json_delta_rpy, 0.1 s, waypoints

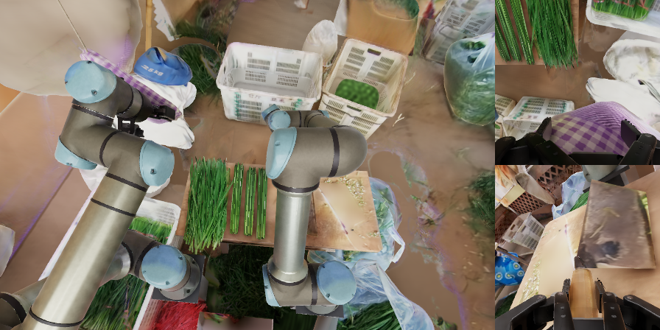R 444 -216 61, -57 -58 -58, -20 78 -60, 33. L 375 313 438, 51 0 -86, -1 100 0, 88. Camera -127 2 1028, 52 3 -85, 8 -100 1

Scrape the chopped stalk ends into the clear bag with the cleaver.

{"right": {"position": {"x": -0.6, "y": -17.8, "z": -24.7}, "rotation": {"roll": 20.9, "pitch": -0.9, "yaw": 0.2}, "grip": 0.00}}
